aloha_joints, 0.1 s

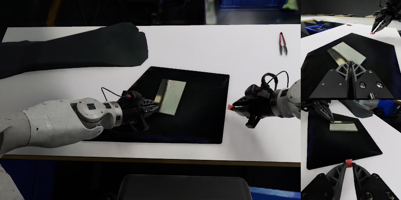R joints 3 -35 -45 -87 65 -3 21, 464 -182 42, 33 59 -73, 91 -40 9, 16. L joints 15 -43 33 -86 -72 -14 -9, 475 68 30, 44 -74 -50, -86 -51 0, 0. Camera 5 8 868, 51 8 -86, 5 -100 -7
[0.254, -0.748, 0.570, -1.494, -1.260, -0.252, -0.155, 0.00, 0.060, -0.615, -0.783, -1.522, 1.129, -0.050, 0.370, 0.19]

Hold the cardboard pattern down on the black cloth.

[0.254, -0.748, 0.570, -1.494, -1.260, -0.252, -0.155, 0.00, 0.034, -0.588, -0.787, -1.474, 1.146, -0.115, 0.430, 0.00]
